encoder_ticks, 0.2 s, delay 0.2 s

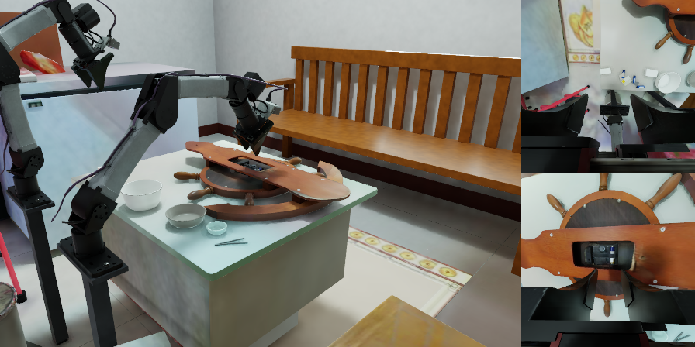R joints 5 136 131 -47 -6 11, 576 -159 127, 59 15 -79, 0 -98 -19, 46. L joints 12 85 111 -87 4 9, 273 283 319, 49 3 -87, 4 -100 -1, 87. Camera -278 -1086 513, 65 67 -35, 72 -69 0
2102,3597,3533,1514,1983,2168,46,2185,3015,3313,1058,2097,2149,87

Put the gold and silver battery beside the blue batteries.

2114,3632,3557,1551,1975,2192,46,2185,3015,3313,1058,2097,2149,87
